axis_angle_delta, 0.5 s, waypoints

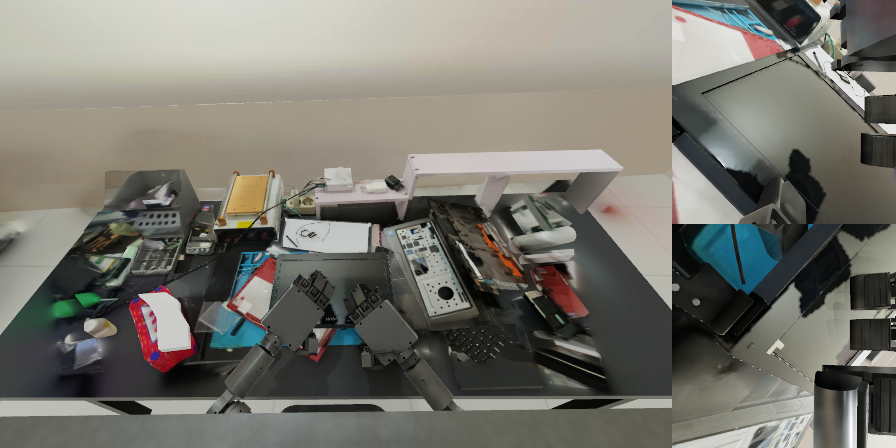R 403 -95 38, 58 -1 -82, -81 -17 -57, 46, tips -62 -62 140, -68 -114 135, -45 -134 135, -6 -90 64. L 422 61 61, 44 6 -89, 88 -24 42, 59, tips -57 78 131, -68 144 127, -47 172 130, -11 105 32. Base. Camera 59 -2 748, 69 -1 -73, -1 -100 1

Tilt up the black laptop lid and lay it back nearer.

right position: -1.1 0.0 1.0; rotation: 0.76 -0.01 -0.65 0.4; gripper: 6.5; thumb: 0.1 0.4 0.2; index: -0.6 -1.2 0.6; middle: -0.6 -1.2 0.5; ring: 0.0 0.0 0.0
left position: -0.2 0.2 -0.4; rotation: 0.62 0.67 0.40 0.5; gripper: 6.4; thumb: 0.0 0.0 0.0; index: 0.0 0.0 0.0; middle: 0.0 0.0 0.0; ring: 0.0 0.0 0.0
base: 0.0 0.0 0.0
